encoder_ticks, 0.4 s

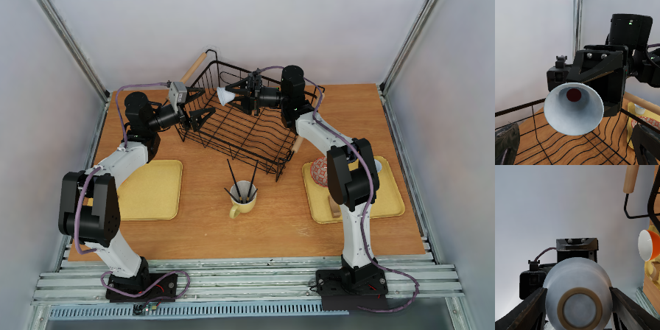R joints 21 123 98 27 -63 96, 475 34 290, 11 99 1, -9 2 -100, 44. L joints -8 100 66 38 57 -5, 447 100 298, 43 -90 3, -90 -43 4, 81. Camera -130 -22 951, 49 1 -87, -2 -100 -2
2285,3453,3162,2354,1328,3139,44,1959,3191,2798,2477,2691,1996,81

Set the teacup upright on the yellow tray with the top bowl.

2285,3453,3162,2354,1328,3139,30,1933,3241,2858,2445,2688,2001,82
